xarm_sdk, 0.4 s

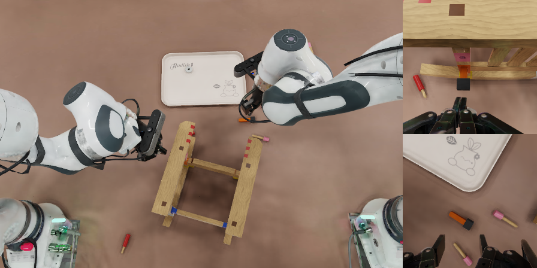R 351 -154 100, -2 7 -100, 53 -85 -7, 49. L 212 150 96, -13 -45 -88, -96 28 0, 0. Camera -82 7 1034, 35 2 -94, -1 -100 -2
right.set_servo_cartesian([350.9, -154.1, 99.6, -176.1, -1.2, 32.0])
right.set_gripper_position(494)
left.set_servo_cartesian([212.1, 150.1, 95.9, 179.9, -27.8, -106.1])
left.set_gripper_position(0)

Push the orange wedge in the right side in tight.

right.set_servo_cartesian([351.0, -159.1, 96.5, -175.7, -5.8, 53.4])
right.set_gripper_position(499)
left.set_servo_cartesian([212.1, 150.1, 96.0, 180.0, -27.7, -106.2])
